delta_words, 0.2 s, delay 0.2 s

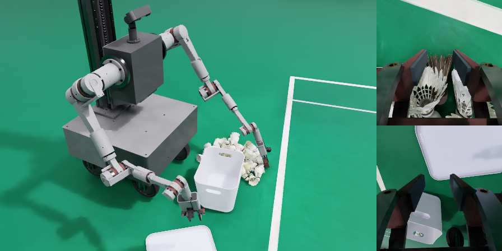R 32 1212 1017, 19 96 22, -98 18 4, 40. L 507 1409 1626, 37 93 0, 2 0 -100, 41. Base. Camera 1435, 0 56 83, 100 0 0

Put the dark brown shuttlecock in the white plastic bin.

R right 0 close 1 L left 1 down 2 away 3 tipaway 0 close 7 B500500500
